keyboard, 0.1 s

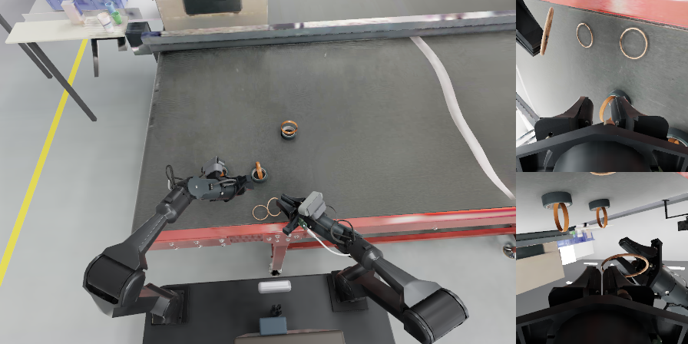R 59 790 335, -76 20 62, -65 -16 -74, 1. L -58 799 382, 60 72 35, -74 66 -8, 20. Camera 936, -2 87 48, 100 2 0

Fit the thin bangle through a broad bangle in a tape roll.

R> x1 L> d3 r6 s9 i1 e4 x1
